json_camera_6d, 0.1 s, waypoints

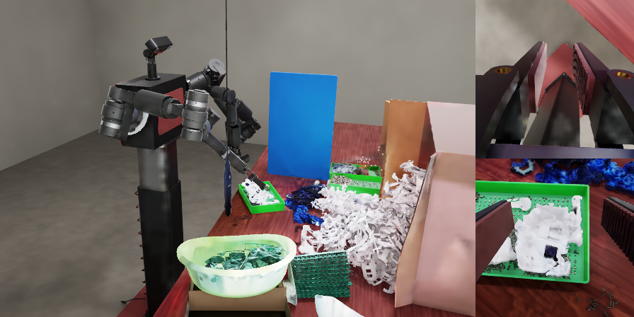R 91 99 1841, 67 58 46, 32 34 -89, 71. L -11 30 2158, 6 87 50, 38 44 -81, 23. Camera 848, 0 -94 -34
{"right": {"position": [0.091, 0.099, 1.841], "rotation": [0.667, -0.744, -0.042, 0.318, 0.335, -0.887], "gripper": 0.071}, "left": {"position": [-0.011, 0.030, 2.158], "rotation": [0.922, -0.242, 0.303, 0.382, 0.437, -0.814], "gripper": 0.023}}

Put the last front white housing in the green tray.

{"right": {"position": [0.097, 0.087, 1.828], "rotation": [0.667, -0.744, -0.038, 0.315, 0.329, -0.890], "gripper": 0.072}, "left": {"position": [-0.010, 0.030, 2.158], "rotation": [0.923, -0.239, 0.302, 0.380, 0.439, -0.814], "gripper": 0.024}}
